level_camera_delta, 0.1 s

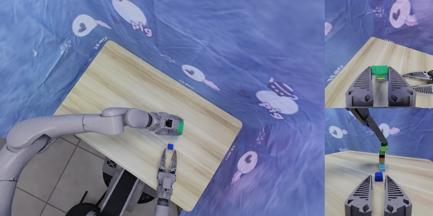R 45 988 -127, 15 35 92, 99 1 -17, 49. L 91 869 13, 62 78 -9, -13 -1 -99, 61. Camera 1012, 0 99 13, 100 0 0

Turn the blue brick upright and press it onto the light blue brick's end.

R498486495482500502501 L500500500500500500494
